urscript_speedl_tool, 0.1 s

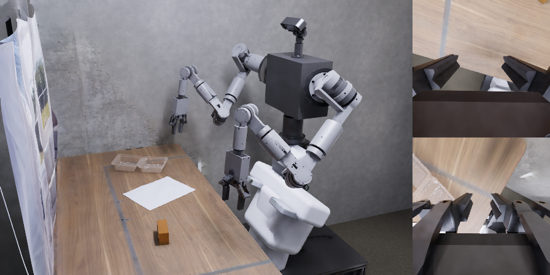R -168 760 2185, -15 99 6, 71 7 70, 34. L 100 762 1349, -8 99 -6, -58 0 81, 74. Camera 923, 0 34 94, 100 0 0

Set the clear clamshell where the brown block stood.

speedl(in_tool([-0.158, -0.151, 0.032, 0.17, 0.51, 0.99]), a=5) # right
rq_move(130) # right
speedl(in_tool([0.167, 0.201, 0.070, -0.03, 0.34, -0.82]), a=5) # left
rq_move(0) # left
